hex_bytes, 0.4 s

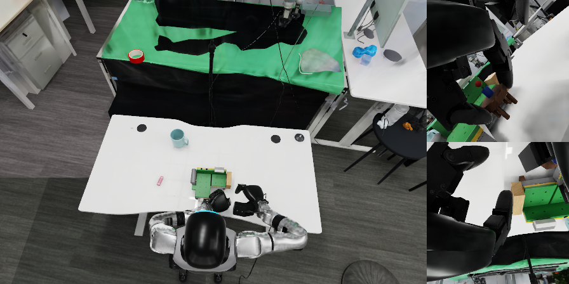R 138 1141 369, -49 87 2, -33 -21 92, 47, tips -11 55 133, -11 113 131, -48 45 63. L 42 1193 375, -10 80 59, -99 -2 -14, 40, tips 5 -64 132, 4 -111 132, -40 -46 63. Camera 1255, 1 86 51, 100 -2 0

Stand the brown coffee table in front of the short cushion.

8008008008008008007AC80080080080080080080080080083E7EB8E47FF81A7ECFFF800800800800800800800800800
